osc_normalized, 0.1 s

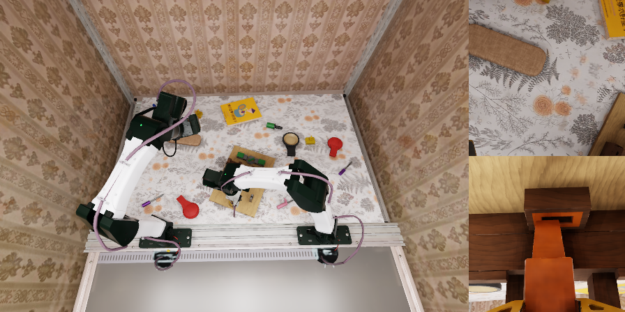R 231 -4 86, 59 -26 -76, 39 92 -1, 23. L 317 208 310, 64 -3 -77, 15 -98 16, 78. Camera -169 16 958, 49 2 -87, -1 -100 -3

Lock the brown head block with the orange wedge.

[0.000, 0.000, 0.000, 0.000, 0.000, 0.000, 1.00, 0.000, 0.000, 0.000, 0.000, 0.000, 0.000, -0.69]
